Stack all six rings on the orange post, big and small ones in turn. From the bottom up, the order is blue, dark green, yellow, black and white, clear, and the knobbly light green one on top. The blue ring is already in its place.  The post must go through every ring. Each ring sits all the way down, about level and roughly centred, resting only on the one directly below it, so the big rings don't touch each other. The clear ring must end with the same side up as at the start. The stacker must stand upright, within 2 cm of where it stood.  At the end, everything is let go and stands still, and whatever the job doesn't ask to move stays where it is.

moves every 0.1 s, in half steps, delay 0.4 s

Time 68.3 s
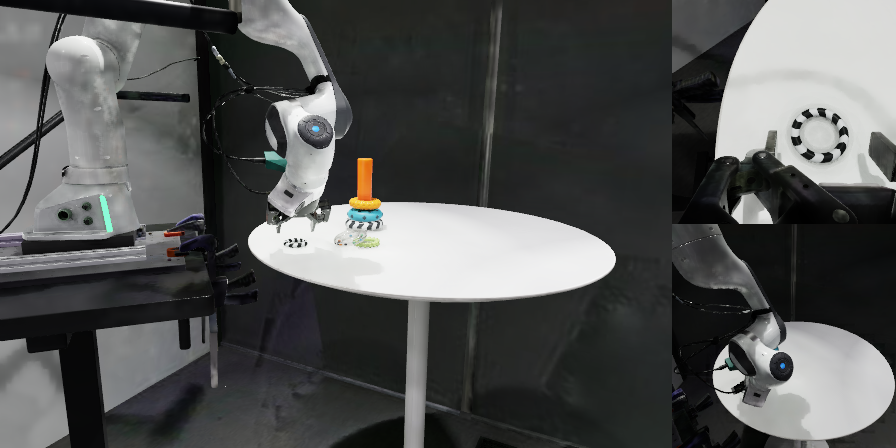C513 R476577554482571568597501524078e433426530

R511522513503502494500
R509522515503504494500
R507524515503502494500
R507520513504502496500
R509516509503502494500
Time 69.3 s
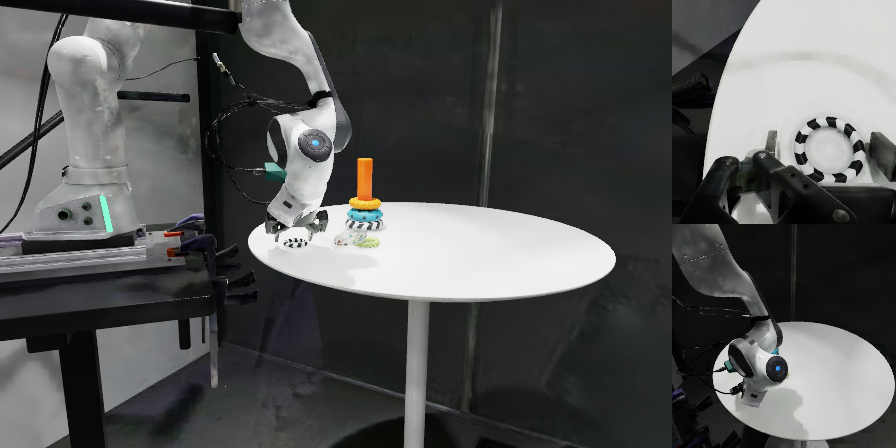C513 R474584560480571568597504524078e437430533

R504506504
R502504502
hold
hold
hold
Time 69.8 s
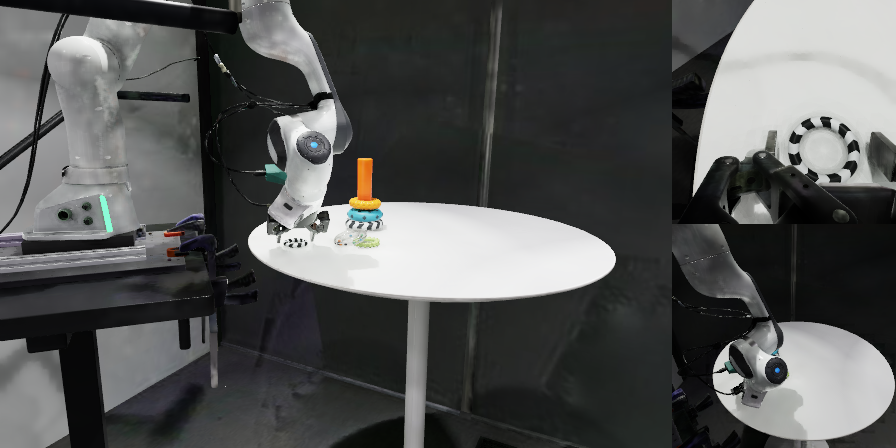C513 R475585561483571569597501523078e437431533

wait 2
R500498500500500500460
R500498500500500500460
R500498500500500500460
R500498500500500500460
R498498500500500500460
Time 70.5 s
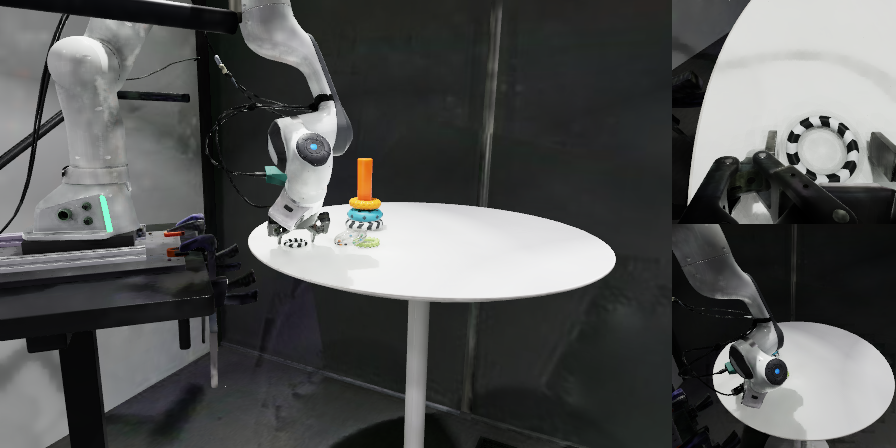C513 R476585561483571569597500523077e438431533

R498498500500500500460
R498498500500500500460
hold
hold
hold
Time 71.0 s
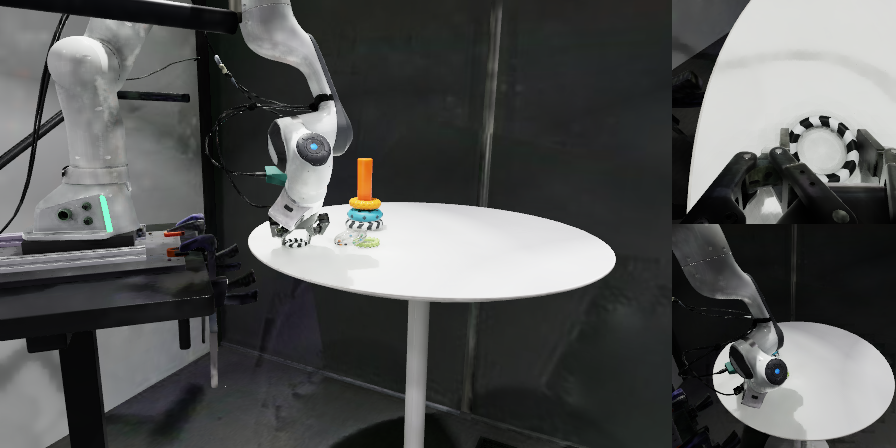C513 R476585561483571569597500523059e437431533

hold
R500472500
R500446500
R513408515
R520376526
R536358549
R546352566
R551358578499498506490
R557366579499498508490
R561374579499498508490
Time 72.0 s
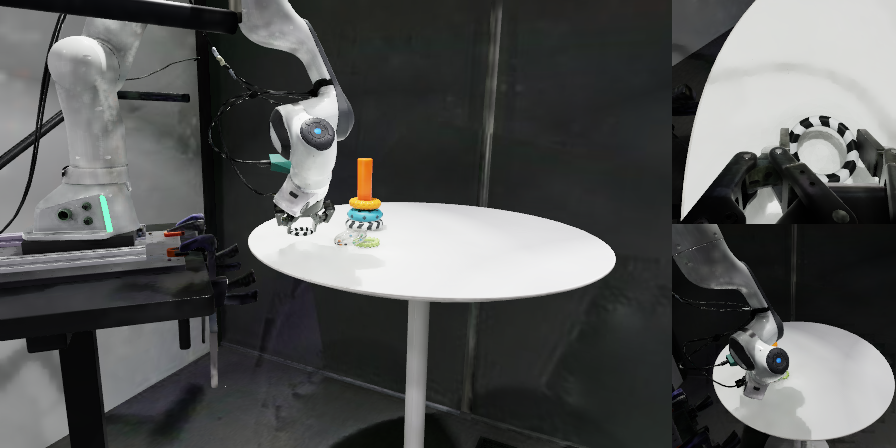C513 R481576563485571569597498523059e432426533

R563380579499498508490
R565386577499498508490
R567392578499496508490
R565420575499496510490
R562446569499496510490
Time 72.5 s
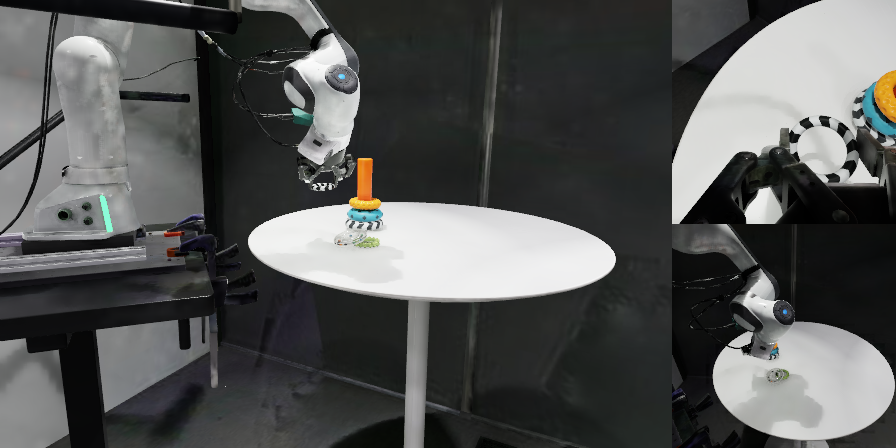C513 R492553576486571569597497522059e421417535

R553474557497496510490
R551502552497496510490
R546518548497496510490
R544524544497496510490
R535524537497496510490
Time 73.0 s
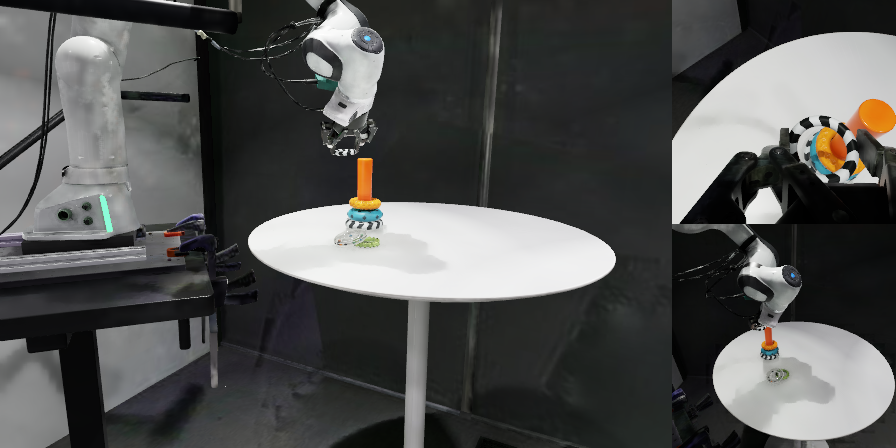C513 R507532593487571570597496522059e418416537

R531520531497496510490
R524516526497496510490
R520514522497498510490
R516512519497498510490
R512512517497496510490
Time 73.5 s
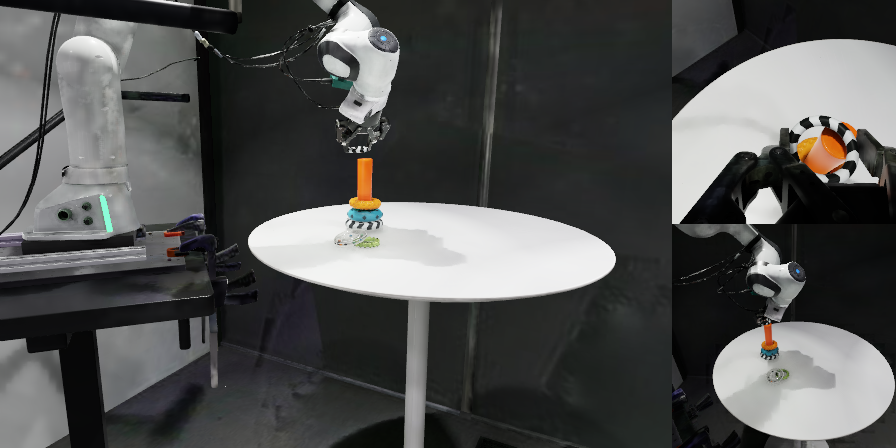C513 R515532601487571570597496522059e424420540

R512514517497496508490
R510514517497496508490
R507514515497496508490
R503514510497496510490
R501512506497496510490
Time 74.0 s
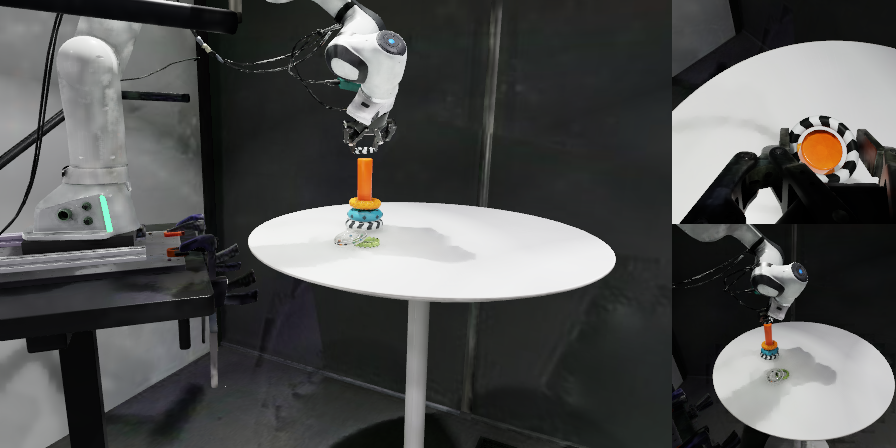C513 R519533605487571570597496522059e427423542

R496512502497496508490
R496512500497496508490
R494510501497496508490
R494510501497496508490
R496510500497498508490
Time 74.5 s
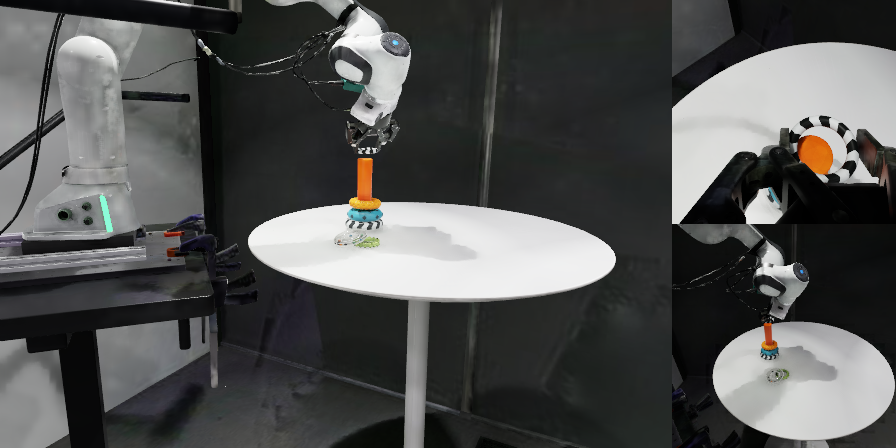C513 R521533607487570570597496522059e429424543

R498508498497498506490
R500506498
hold
hold
hold
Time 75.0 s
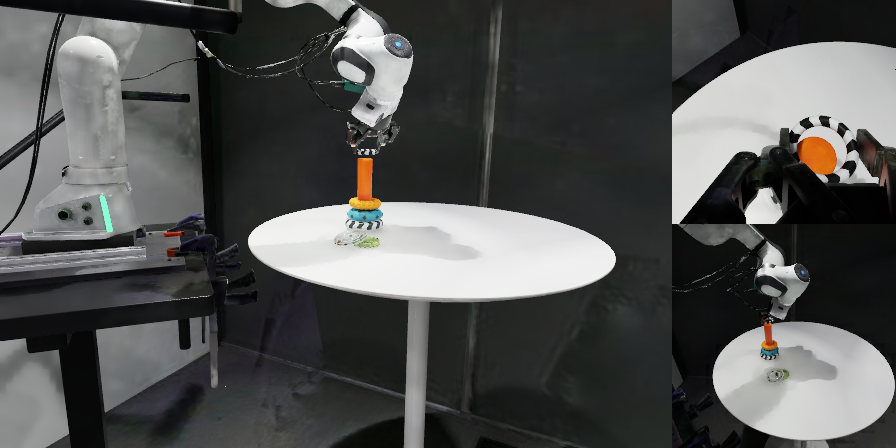C513 R521534607484571569597499523059e430425543

hold
hold
hold
hold
hold
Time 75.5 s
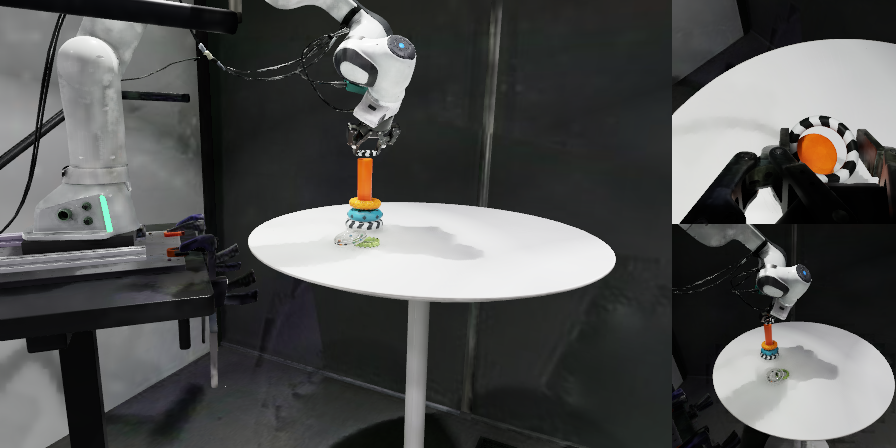C513 R521535607482571568597501524059e431426543

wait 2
R498506498502502498490
R498516496
R498526496
R500536498
R502546500
R506552501503500494490
R508572503503500492490
R509588505503502492490
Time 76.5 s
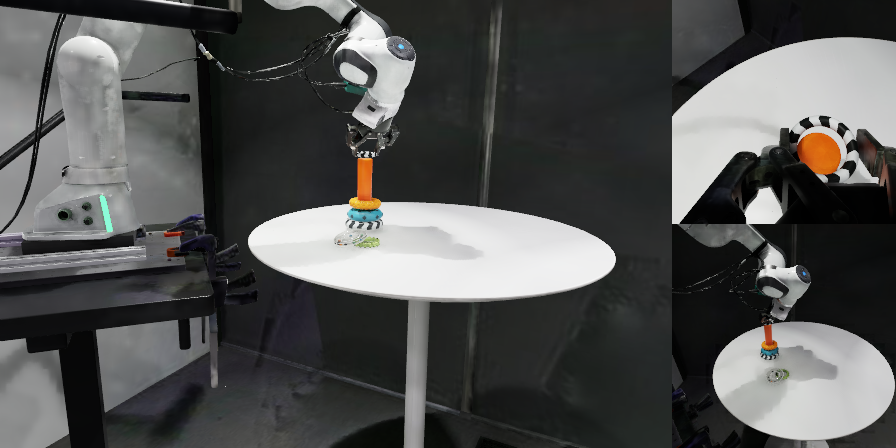C513 R520536607482571568597502524059e431427544

R509576507505502493490
R509576509505502493490
R513568509505502493490
R515560511505502491490
R517554511505502491490
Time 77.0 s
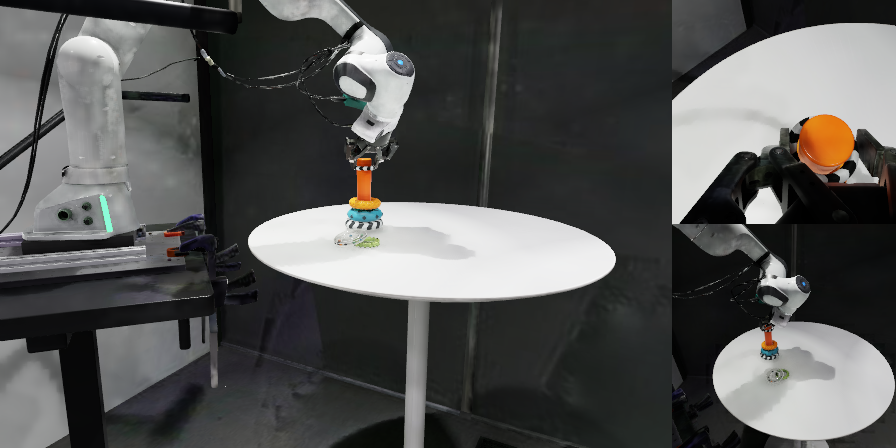C513 R519544606481572567597503524059e433430545

R517538513505502491490
R517534511505502493490
R517528511505502493490
R515528509505502493490
R515528509505502493490
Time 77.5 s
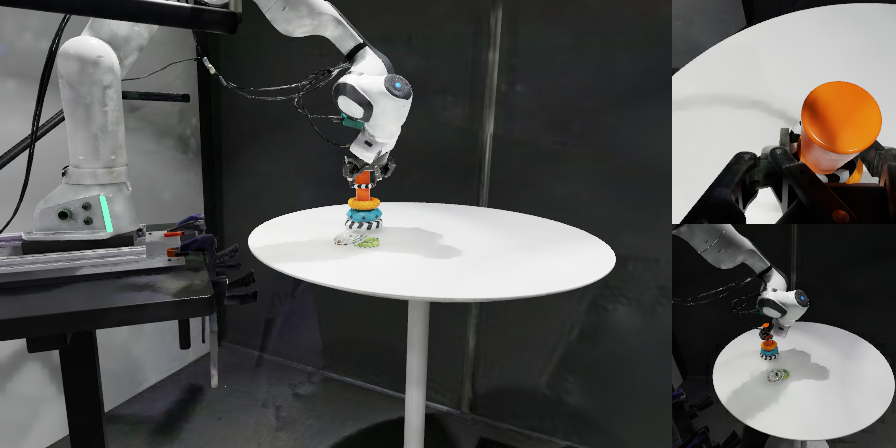C513 R518557605481572567597503525059e438435546

R513530509505504493490
R513530509505504493490
R513528509505502493490
R513522509505502493490
R515516509505502493490
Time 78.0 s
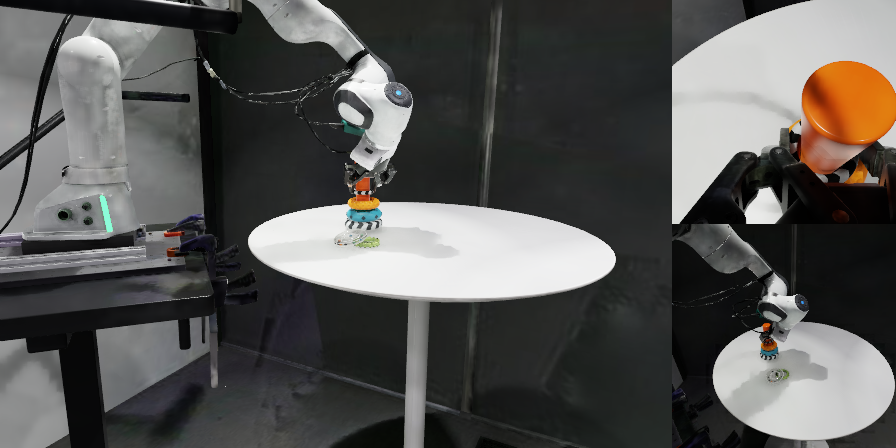C513 R519561605481572566597503525059e439437547

R515510509505502493490
R515508509505502493490
R513508509505502493490
R513508509505502493490
R510508505506502495490
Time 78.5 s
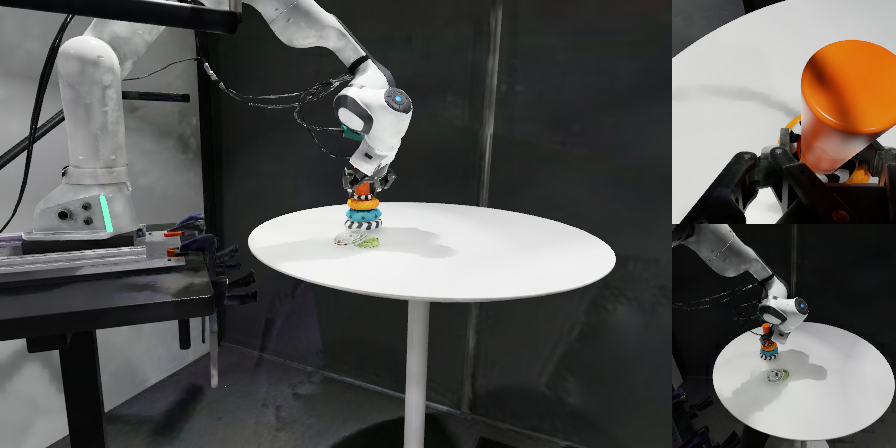C513 R518564605480572566597504525059e440439548

R508506503
R506502499
R504500500
hold
hold
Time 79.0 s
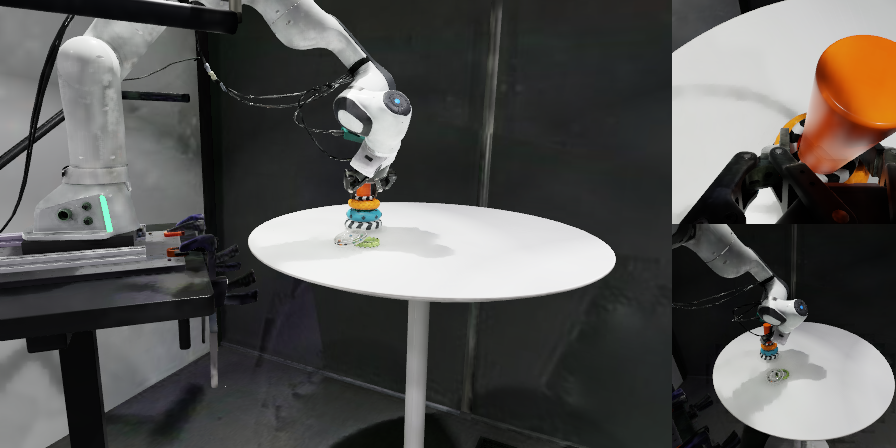C513 R519565606482571568597501524059e441440547

hold
R500498500500500500529
R498500500500500500529
R498500500500500500529
R498500500500500500521
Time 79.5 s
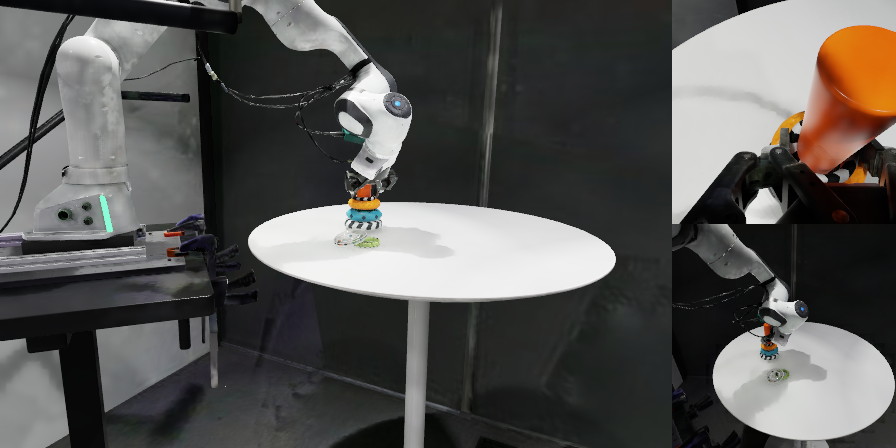C513 R520565606483571569597500524059e442440547

R498500500500500500511
hold
hold
hold
hold
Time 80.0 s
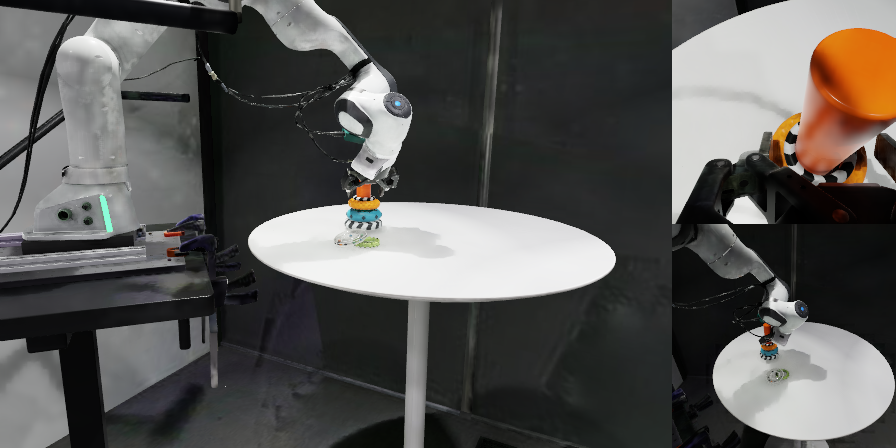C513 R520565606483571569597500524087e442440547

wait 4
R504488480
R508478457
R510478429
R508478407502500498500
R501478394
R484488391504496496500
R470496394505494493500
R459500399505494491500
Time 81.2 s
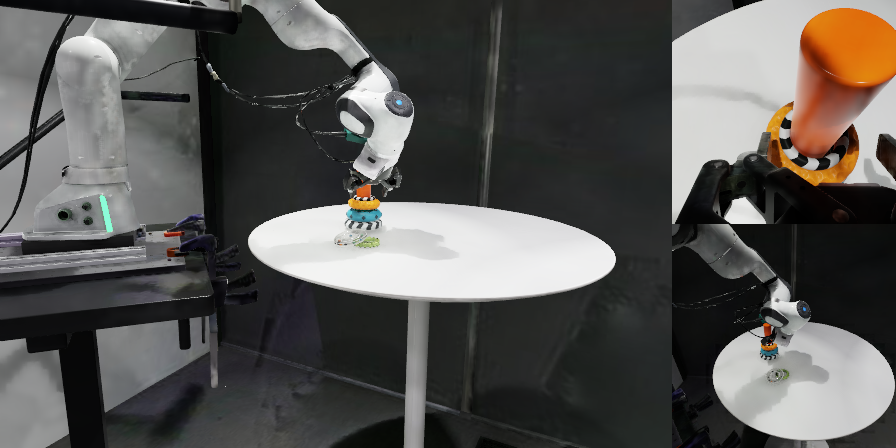C513 R523565602485571569597499522088e442440545

R462496429506494495500
R460496433507496493500
R462496431507496491500
R459500421509498489500
R466496435507498491500
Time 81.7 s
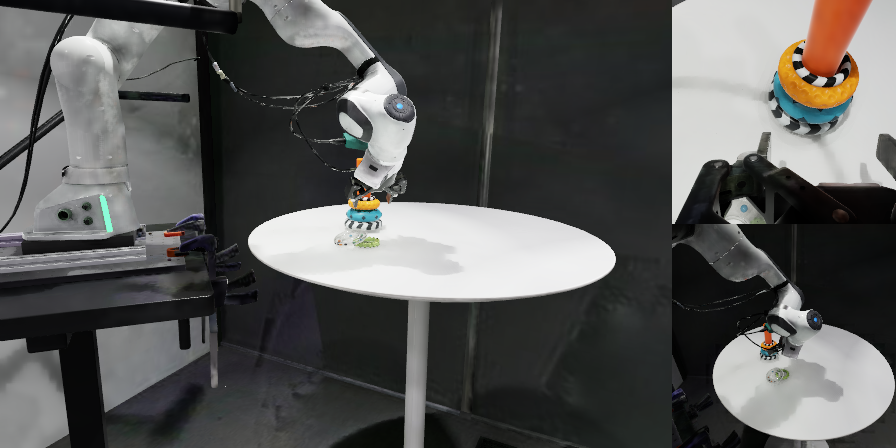C513 R523567582489571570597493523088e443438538

R466496433509500491500
R468494435509498491500
R468494437509498491500
R469492443507498493500
R474488458508498495500
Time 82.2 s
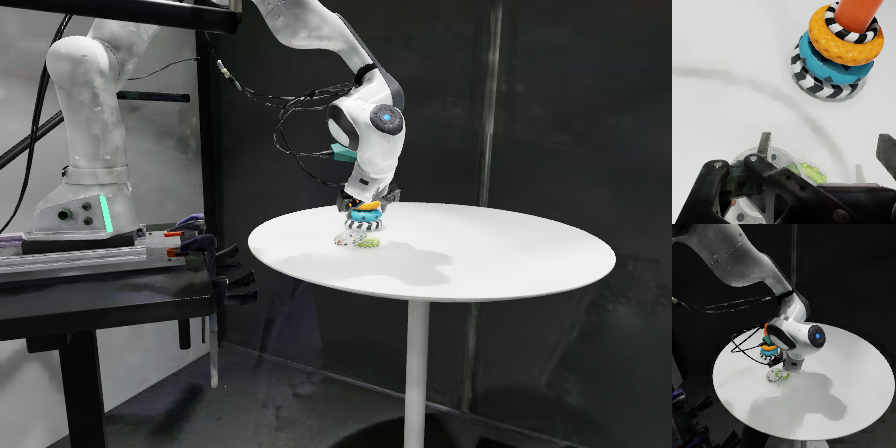C513 R519571569492569572596486524088e442437533

R477486468508498495500
R482484474506498495500
R482484478506500495500
R484484477506500497500
R484484479506500497500
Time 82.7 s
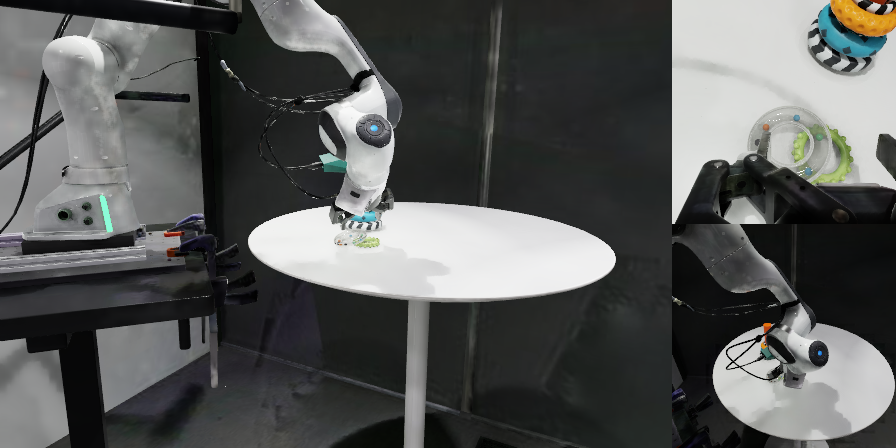C513 R515574559496568573595480524088e443437528

R484484479506500497500
R486484479506500497500
R486482481506500499500
R489480487506498499500
R489480493
